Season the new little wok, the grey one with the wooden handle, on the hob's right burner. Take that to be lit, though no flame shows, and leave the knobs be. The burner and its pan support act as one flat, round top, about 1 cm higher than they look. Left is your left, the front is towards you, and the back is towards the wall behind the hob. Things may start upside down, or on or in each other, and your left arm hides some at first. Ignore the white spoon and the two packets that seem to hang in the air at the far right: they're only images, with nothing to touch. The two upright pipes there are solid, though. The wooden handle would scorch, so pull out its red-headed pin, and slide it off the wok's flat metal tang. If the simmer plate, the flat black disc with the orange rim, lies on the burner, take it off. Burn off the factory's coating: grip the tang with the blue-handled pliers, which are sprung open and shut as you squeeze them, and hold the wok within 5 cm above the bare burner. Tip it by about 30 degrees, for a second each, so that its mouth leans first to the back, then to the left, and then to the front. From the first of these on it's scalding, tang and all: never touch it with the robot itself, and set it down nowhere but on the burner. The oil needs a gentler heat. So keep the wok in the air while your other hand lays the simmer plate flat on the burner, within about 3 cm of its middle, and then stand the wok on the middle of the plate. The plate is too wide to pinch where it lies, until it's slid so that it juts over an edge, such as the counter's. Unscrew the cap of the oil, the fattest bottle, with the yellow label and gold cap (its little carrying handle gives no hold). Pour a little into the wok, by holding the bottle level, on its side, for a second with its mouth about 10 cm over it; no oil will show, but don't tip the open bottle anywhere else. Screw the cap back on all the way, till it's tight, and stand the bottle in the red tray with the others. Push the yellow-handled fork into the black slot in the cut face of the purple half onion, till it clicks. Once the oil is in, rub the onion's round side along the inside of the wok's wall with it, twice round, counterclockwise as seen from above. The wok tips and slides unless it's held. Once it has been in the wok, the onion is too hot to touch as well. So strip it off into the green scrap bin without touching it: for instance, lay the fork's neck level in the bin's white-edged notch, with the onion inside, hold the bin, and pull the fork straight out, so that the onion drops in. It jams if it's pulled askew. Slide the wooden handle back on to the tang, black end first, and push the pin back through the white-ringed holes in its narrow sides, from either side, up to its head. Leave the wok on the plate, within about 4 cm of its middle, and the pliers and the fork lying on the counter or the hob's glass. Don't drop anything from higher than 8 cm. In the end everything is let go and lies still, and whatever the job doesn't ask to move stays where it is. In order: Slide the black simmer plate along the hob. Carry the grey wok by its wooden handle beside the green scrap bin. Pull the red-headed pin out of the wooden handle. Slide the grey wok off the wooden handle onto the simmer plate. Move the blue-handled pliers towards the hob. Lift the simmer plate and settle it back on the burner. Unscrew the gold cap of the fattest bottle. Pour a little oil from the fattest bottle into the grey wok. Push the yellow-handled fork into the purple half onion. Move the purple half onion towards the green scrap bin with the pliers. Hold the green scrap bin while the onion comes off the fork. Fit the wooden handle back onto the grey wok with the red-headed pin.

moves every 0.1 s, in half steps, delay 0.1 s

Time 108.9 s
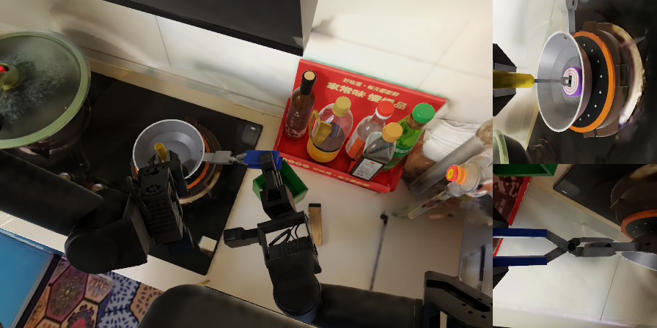C568 R507681328483514597467406508036e573633235 L453671325481566572403501474017e392595292

L548500544e550494532
L542498554e543488527
L529494562
L518492566
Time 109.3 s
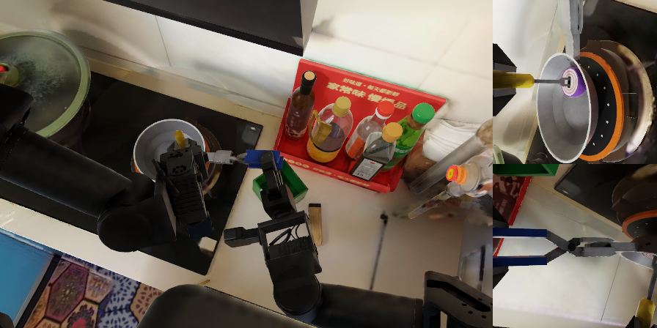C568 R508681328483514597467406508036e573633235 L461672333481567572403500474017e400594297

L502492567
L489492567
R495502497 L489492543
R495502497 L493492519
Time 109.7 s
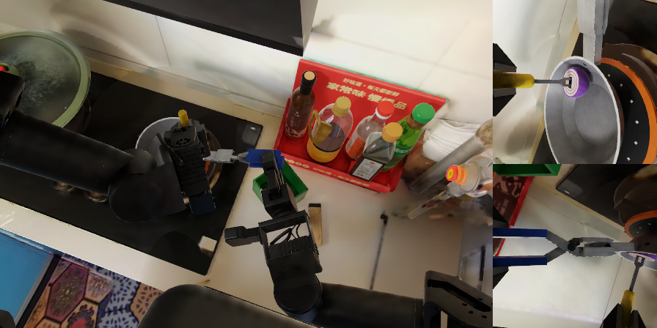C568 R508681328483514598466406508036e573633235 L462672345482567572403500475017e401592298

R495500497 L501496504
R495500497 L501496504
R495502497 L501496504
R495502497 L501496504
R495500497 L501496504
R495500497
R495500497
R495502497
R495502497
R497500496
R497500496
R498500498 L485500517
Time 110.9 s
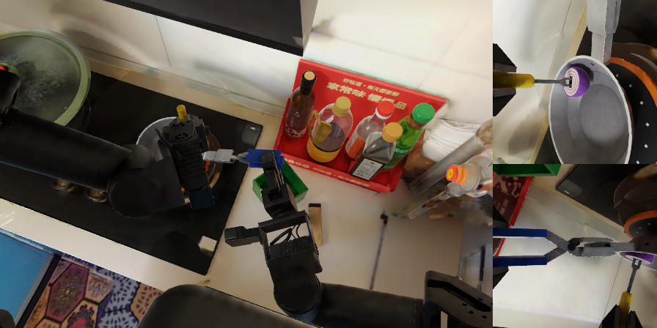C568 R508681328483514598466406508036e573633235 L461671346482566572403501475017e400591298

L470502536496500499490
L450500539
L441496533
L433500514
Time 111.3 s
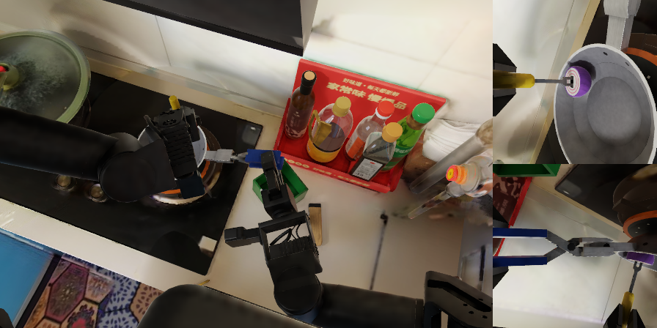C568 R508681328483515597467406508036e573633235 L456671352483568572403502476017e395589295

L429504500
L434504483
L436504473
L446506459
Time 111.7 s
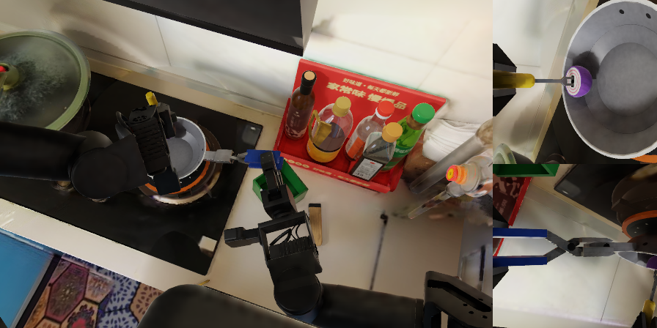C568 R508681328483515597467406508036e573633235 L443670352483567572403502475017e386587289

L451506450
L463506440
L472506436
L486508431
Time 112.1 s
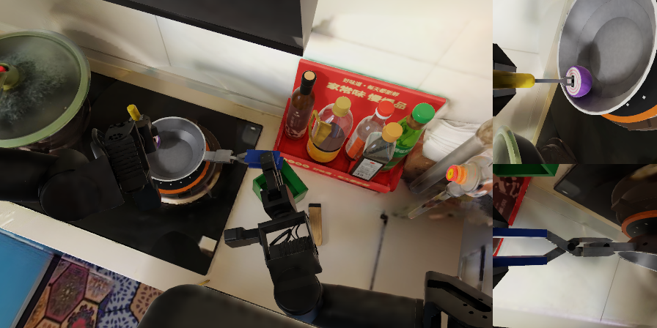C568 R508681328482515597467406508036e573633235 L436670344483567573403502475017e378587281

L493510428
L508510430
L518512432
L534514437
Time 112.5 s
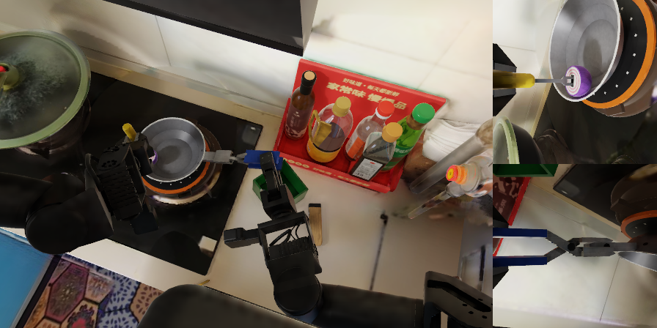C568 R507681328482515597467406508036e573633235 L436669333482566573403502475017e376589279

L545514443
L553512456
L561512467
L564510485
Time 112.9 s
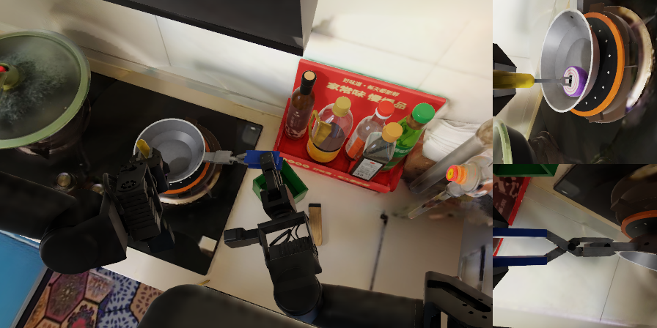C568 R508681328482514597467406508036e573633235 L445670325482567572404502474017e383592285

L565508499
L555506513
L548504520
L526504512
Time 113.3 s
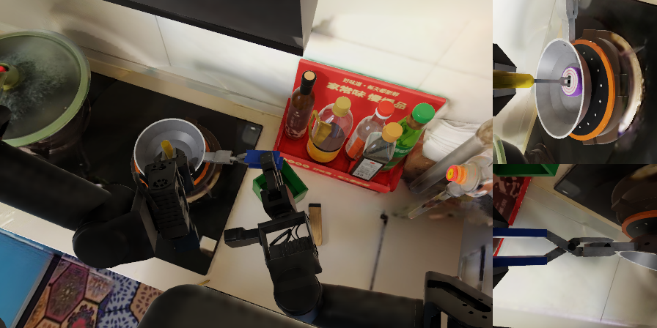C568 R508681328483514597467406508036e573633235 L456671326482567572403501474017e393595293

L510502500
L501504494
L501504494
L501504494
L499504494
L499504494
L501504494
L501504494
L501504494
L499504494
L499504494
L501504496
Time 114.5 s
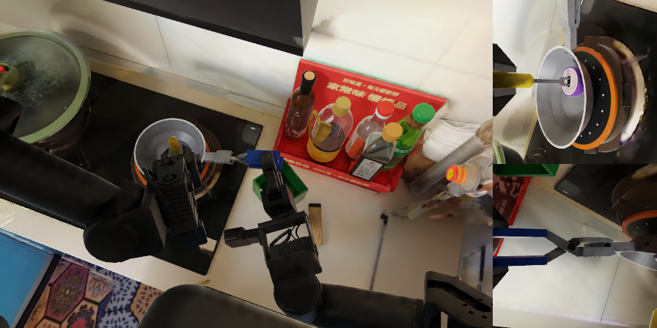C568 R508681328483514597467406508036e573633235 L458671327482567572403501474017e396595294

L501502496
L501502496
L499502496
L499502496
L495496515498502498490
L490488534494502499490
R496494501499500494514 L479470544
R494488503498500488510 L476456549500498498490
R492488503498500486519 L468446536
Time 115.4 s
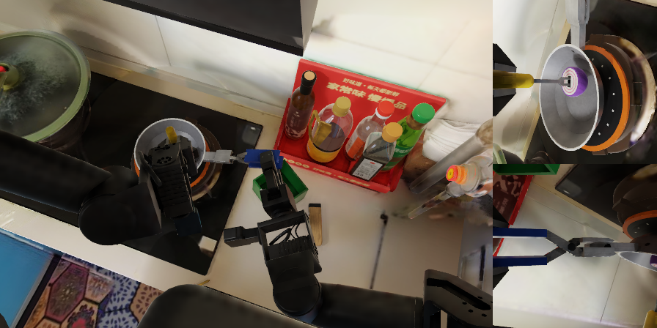C568 R508681328483516597464407509041e573632237 L456668333483570569403501476017e392591293

R490488504498498486511 L464438525
R490492502498498488506 L469442518
R492492503500498490500 L474450515
R516490497501498494500 L485472509
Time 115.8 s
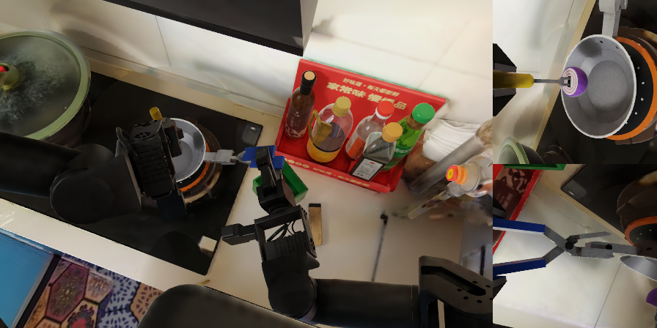C568 R507679329485519597456411511057e573628241 L451658337483570569403501476017e384585288

R541484491e542490483 L492488503
R554486482497500494460e553482480
R553492476494500491460
R527502455486490476460
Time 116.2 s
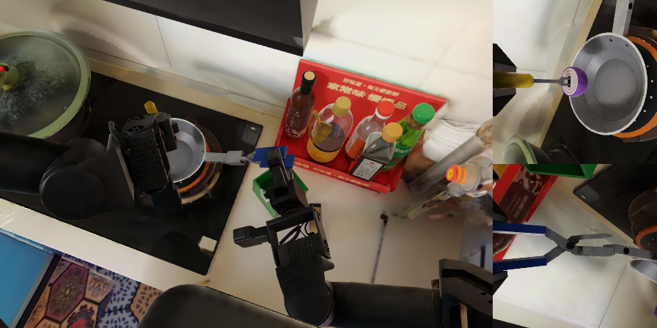C568 R513676327484520597453412511039e579625240 L450655338484570570403502475017e382584286

R513516437477484461470
R500514429476478456470
R500514429476478454470
R500512429476478454490
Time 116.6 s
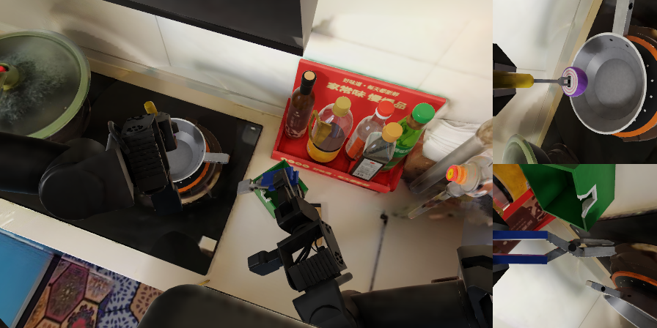C568 R516679314483540590431430518031e584612246 L449655338483570569403501475017e382584286

R500512431476480454490
R500514431476480454490e487440533
R500514429476478456490e488448524
R508518430472480458490
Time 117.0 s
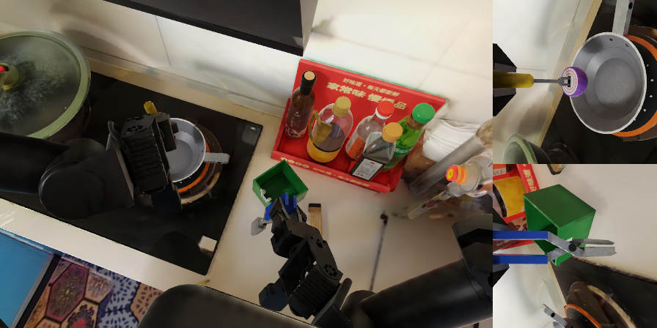C568 R516682299488561578410460517031e581598255 L449655338483570569403501475017e382584286

R506520430469480461490
R513522433462486466490 L509500492486490490490
R519526436456488471490e512462500 L518500485475482482490
R523526447453494484490e530470487 L532488486471476473490
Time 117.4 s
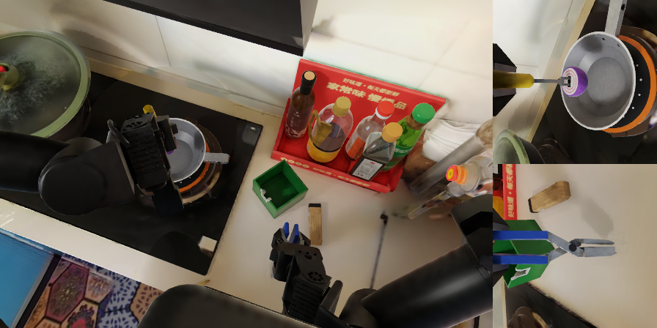C568 R518688284498582558401490512031e579588259 L449657336482576563405503470017e382583286

R531530456450502491490 L539488481464474468490
R534530472451508500490 L541486481463472464490
R535532482452512506490 L538486483464470466490
R541534491451518511490 L536492484464468466490
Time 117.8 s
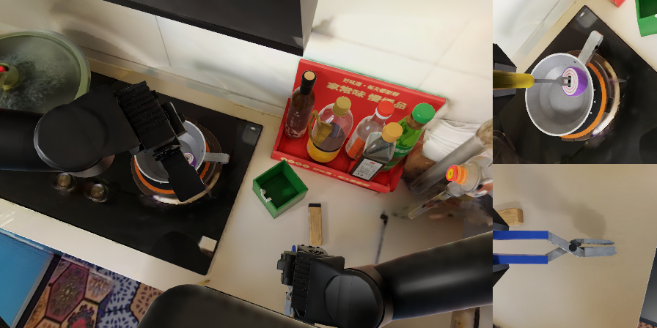C568 R524695273502597523401499514031e584583257 L457656330492593536414512450017e383581287

R540532495453520512490 L536498487464468466490
R544534496453520512490 L539512489465468463490
R543538490451520513490 L540520495467468461490
R541542493455520512490 L542536497469466461490
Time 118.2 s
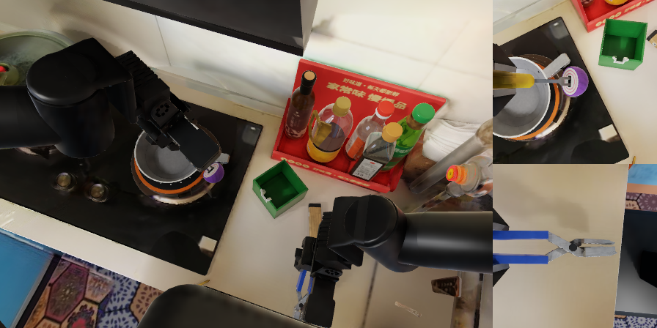C568 R531701270494599488404497527031e586584254 L465656327513599509432516428017e383582287

R537546493459520511490 L545546502471466460490
R525552492473512507490 L545554492475462462490
R515558493486506502490 L544556486477458463490
R502554489494502501490 L541556470482452469490
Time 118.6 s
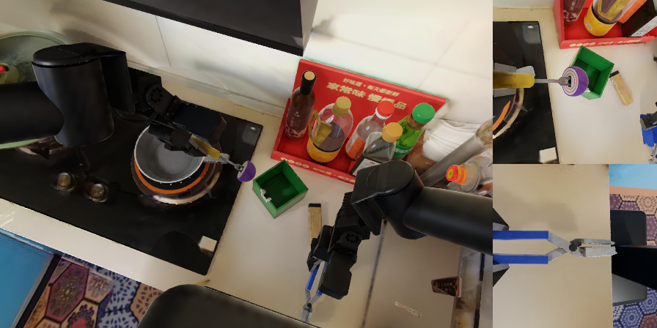C568 R537709270485593466407498537031e583594255 L476664326541591498459517411017e383587286

R503552491 L535556465487448474490e494522491
R501532492498500498540 L534554449488448478490e496522490
R501514492498500498540 L529552448491444481490
R501504496498500500540 L531552444491444483490
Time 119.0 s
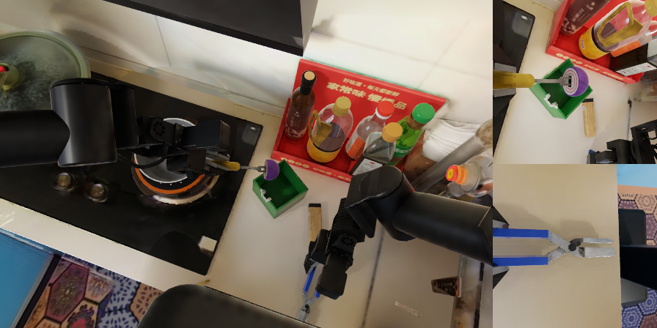C568 R537717269484592465408499538046e580601255 L484674320557581511500514401017e382592285

R504502497498500500533e510514488 L532552442491446481490
R502502498500500500520e512516488 L536552441490448479490
R499504494500502500511 L534556439489446482490
R505478503 L529548444489458486490
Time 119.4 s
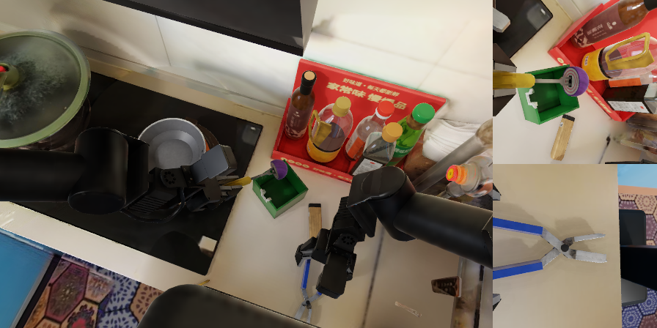C568 R537717270484592465407498538088e581601254 L490682312559573534542508409017e383600283

R511452514 L524540451492470487490
R511434530498508498500 L514522473495484493490
R508432533493514497500 L505514483
R495452529484534493500 L502502498
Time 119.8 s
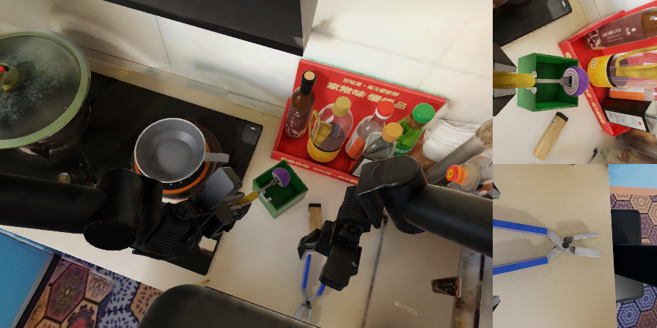C568 R538707273483592463409500541090e583597254 L494688305558571541558500419017e386609281

R484470525478550488500
R481482522477554486500
R479484522478554488500
R480486526481556487460
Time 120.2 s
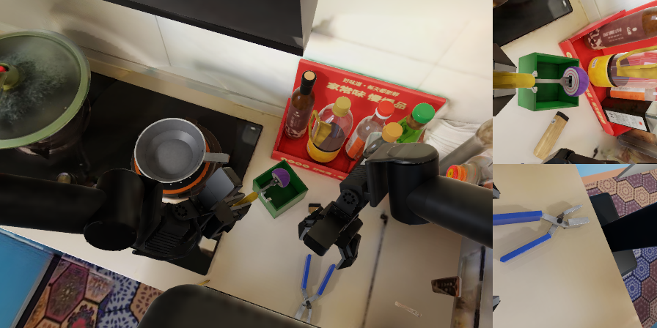C568 R535700279476587457429515569090e584594255 L494688305557571541558500419017e386609281

R482486534485558486460
R487486539491558483460
R492490544497558480475
R493492550502558479486
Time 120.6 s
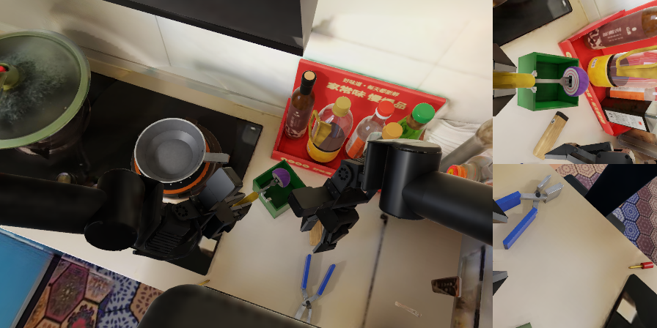C568 R531698287468587462466527590045e584592255 L494688305558571541558500419017e386609281

R495492554506558479494
R495494554509556482500
R493494554510556486500
R495496552513558492500
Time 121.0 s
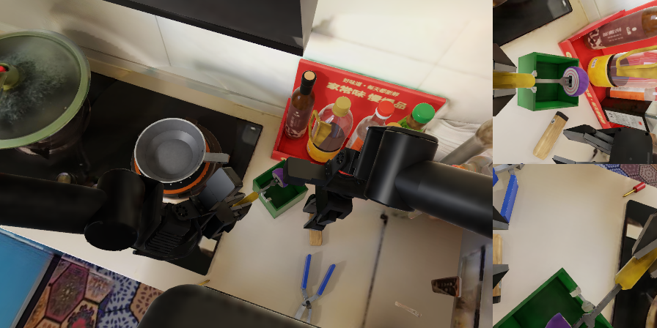C568 R530696298468593481511524597035e583589256 L494688305558571541558500419017e386609281

R495498552515558495500
R498502547516558497500e509512492
R496502547518558499500e510516490
R502502548520558498500
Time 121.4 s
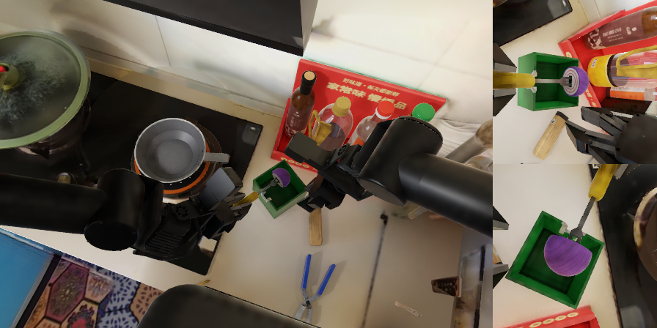C568 R529695311469595507552510585035e585591255 L494688305558571541558500419017e386609281

R500502545518558501500
R497504531513546502500
R498506523511534502500
R500506510504518501500
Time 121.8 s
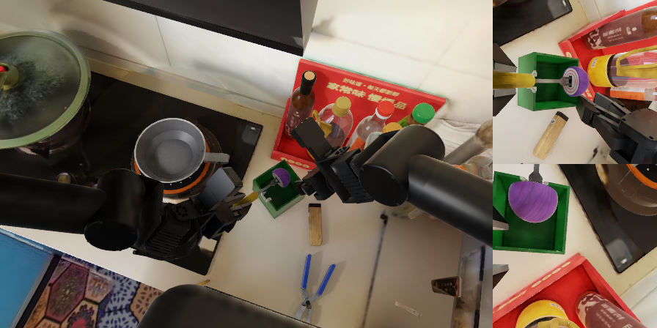C568 R530694320477592530579500562035e586596252 L494688305558571541558500419017e386609281

R499508496498506500500
R501506496
R501506496
R501506496
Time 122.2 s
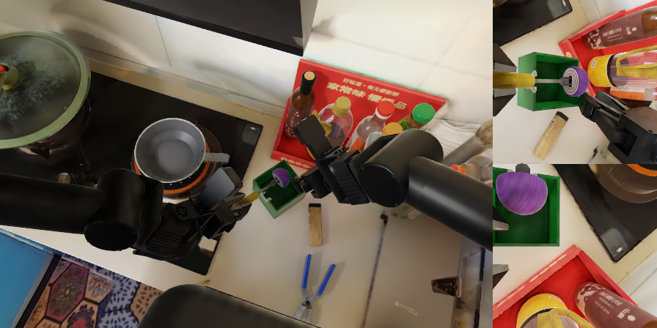C568 R529695321478592532582499557035e586598252 L494688305558571541558500419017e386609281

R501506496
R501504496
R499504496
R499504496
R501504496
R501504496
R501504496
R499504496
R496518499 L495518497
R492530503 L491534494500502502490
R491538506 L488546490
R491538506 L492546491
R491536506 L495548493
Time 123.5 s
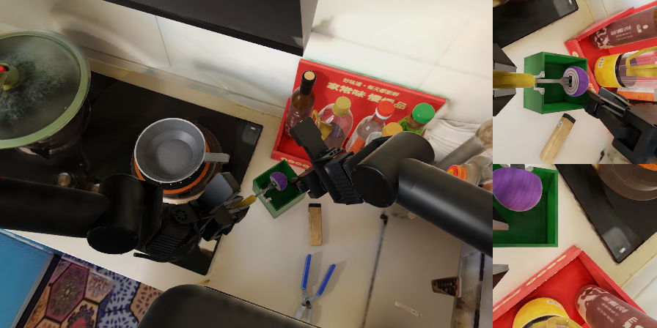C568 R528700323478592532582500557035e583601253 L493694305557571541558501418017e387611281

R490534504 L497548494
R496522501500500500465 L499546496
R500510498500500500465 L499544496
R502502500500500500477 L487526486
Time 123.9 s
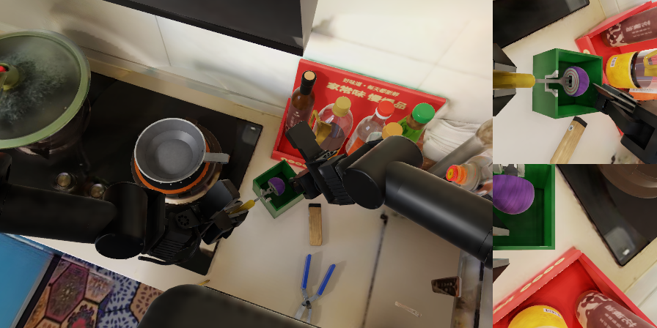C568 R527705324478592532582500557014e580603254 L492703305557571541558501418017e389615280

R502502500 L474510478
L465502476
L463502476
L465502474
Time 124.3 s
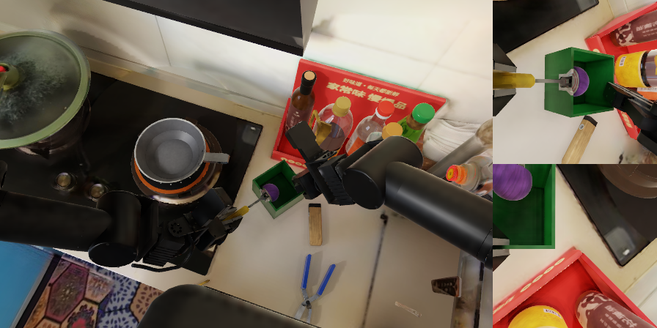C568 R527705324478592532582500557004e580604254 L488705301557571541558501418017e387615278

L463504472
L463502474
L465500476
L463502474
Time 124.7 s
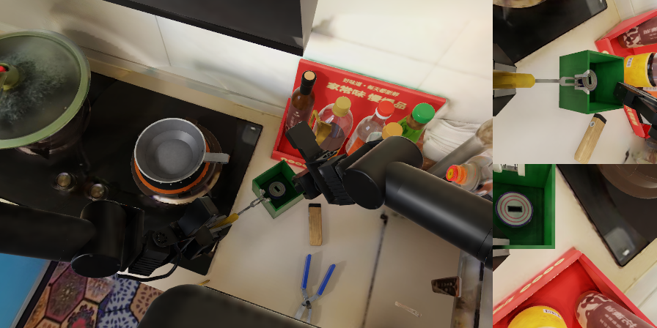C568 R527705324478592532582500557004e580604254 L482705297557571541558501418017e383612275

L463502472
L475502482
L488502492
hold
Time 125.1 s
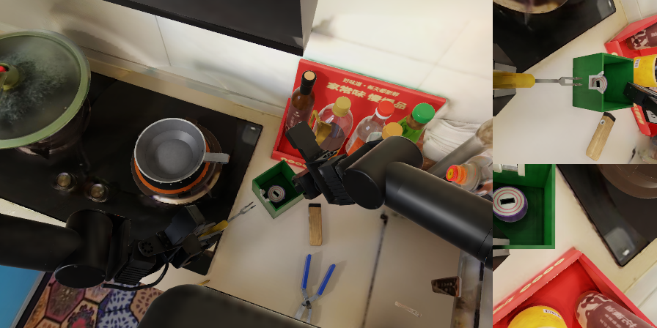C568 R527705324478592532582500557004e580604254 L476706293557571541558500418017e379610272

hold
hold
hold
hold
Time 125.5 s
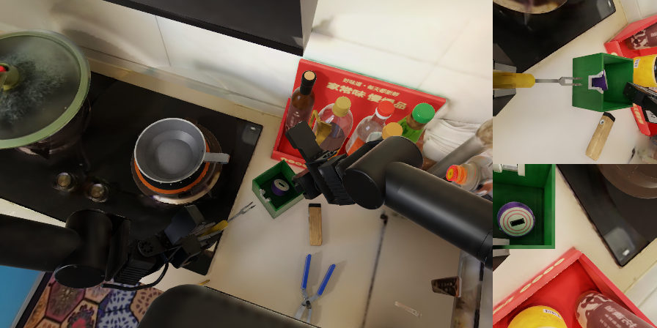C568 R527705324478592532582500557004e580604254 L476705293557571541558500418017e379610272

hold
hold
hold
hold
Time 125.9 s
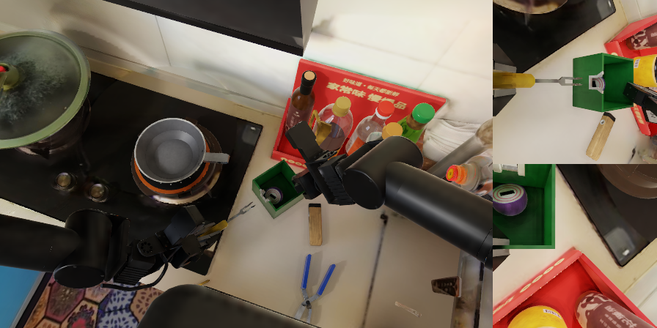C568 R527705324478592532582500557004e580604254 L476705293557571541557501418017e379610272

hold
hold
hold
hold
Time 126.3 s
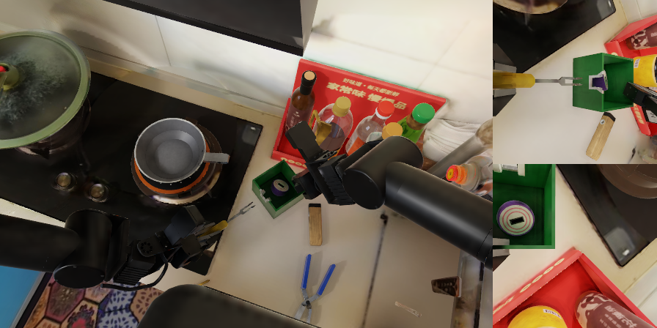C568 R527705324478592532582500557004e580604254 L476705293557571541557501418017e379610272

hold
hold
hold
hold
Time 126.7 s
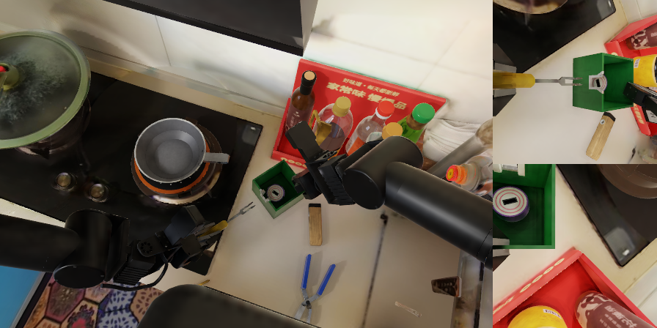C568 R527705324478592532582500557004e580604254 L476705293557571541557500418017e379610272

hold
hold
hold
hold
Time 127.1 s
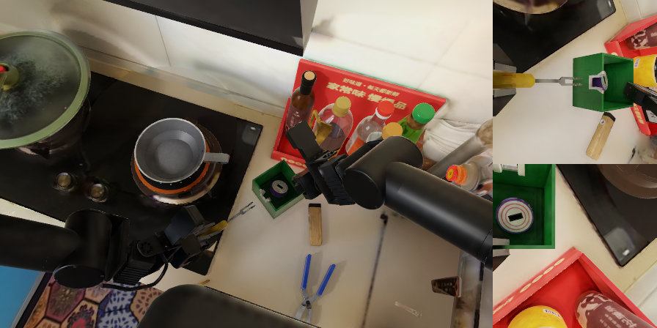C568 R527705324478592532582500557004e580604254 L476705293557571541557500418017e379610272

hold
hold
hold
hold
